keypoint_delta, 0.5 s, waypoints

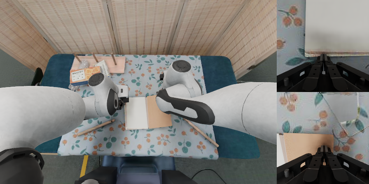R 158 708 265, 0 100 -2, 100 0 4, 1. L -108 739 242, 20 98 1, 6 0 -100, 1. Camera 766, -1 92 40, 100 1 0

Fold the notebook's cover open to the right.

R498516514504499505495499505 L496525500498500504498500495
